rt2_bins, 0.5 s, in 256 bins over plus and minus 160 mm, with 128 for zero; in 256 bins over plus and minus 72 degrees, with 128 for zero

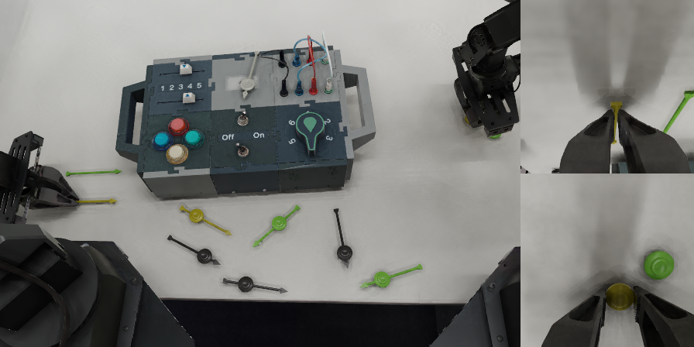R 330 -271 16, 3 -16 -99, -98 -19 0, 20. L 184 382 15, 1 -45 -89, 100 4 -1, 2. Camera -105 6 706, 44 9 -90, 3 -100 -8

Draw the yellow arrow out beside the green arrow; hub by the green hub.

0 128 128 133 128 128 128 130 128 128 133 128 128 128 197
